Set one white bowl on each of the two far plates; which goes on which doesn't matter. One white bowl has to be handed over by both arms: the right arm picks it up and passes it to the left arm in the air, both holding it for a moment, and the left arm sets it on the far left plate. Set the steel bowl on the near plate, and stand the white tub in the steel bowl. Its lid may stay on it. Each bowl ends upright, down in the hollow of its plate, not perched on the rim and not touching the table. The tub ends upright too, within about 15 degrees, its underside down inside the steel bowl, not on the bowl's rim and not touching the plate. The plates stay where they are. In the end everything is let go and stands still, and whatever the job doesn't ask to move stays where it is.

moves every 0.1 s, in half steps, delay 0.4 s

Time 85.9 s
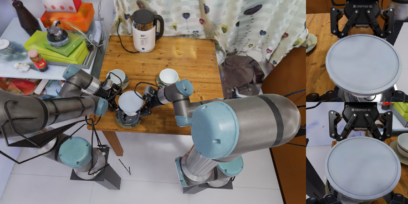C558 R479717379431572511515500599075 L463717381569572489485500401075

R485522487 L487520485
R489524489 L489524487
R491522493 L493522491
R494522496 L497522494
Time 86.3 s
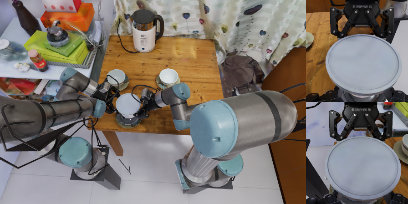C558 R476718376431572511516500599075 L460718378569572489484500401075

R496522498 L498522496
R498522500 L500522498
R500520500 L500522500
R500520500 L500520500
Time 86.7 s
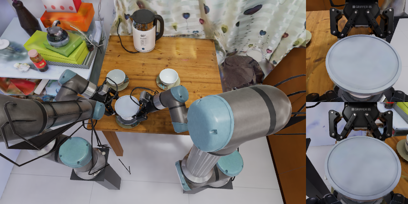C558 R474721374431572511516500599075 L459720377569572489484500401075

R500518500 L500518500
R500518500 L500518500
R500516502 L500516500
R500514502 L500514500
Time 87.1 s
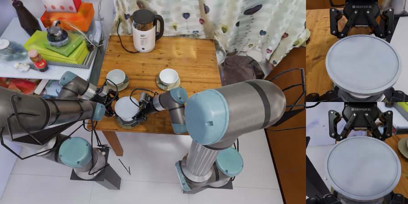C558 R474723374431572511516500599075 L458723376569572489484500401075

R500514502 L500512500
R500512500 L500512500
R500512500 L500512500
R500510500 L500510500
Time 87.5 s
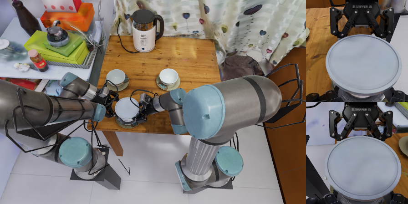C558 R474725374431572511516500599075 L458725376569572489484500401075

R500510500 L500510500
R500510502 L500510498
R500510502 L500510498
R500510502 L502510498
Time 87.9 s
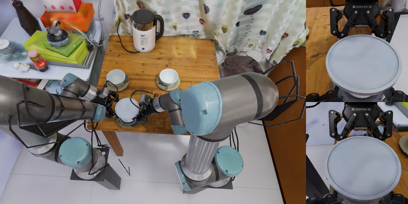C558 R474726374431572511516500599075 L458726376569572489484500401075

R500510502 L502510500
R500510502 L502510500
R500510500 L502510500
R500508500 L500508500
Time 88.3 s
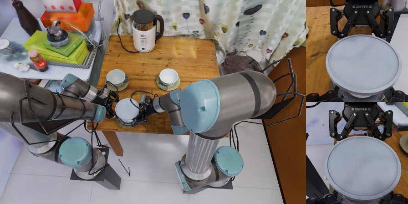C558 R474727374431572511516500599075 L458727376569572489484500401075

R500506500 L500506498
R500504500 L500504498
hold
hold
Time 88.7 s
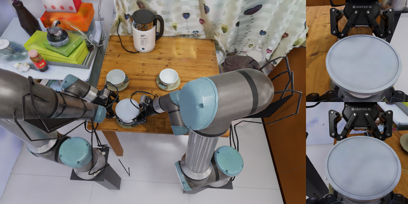C558 R474728374431572511516500599075 L458728376569572489484500401075

hold
hold
hold
hold
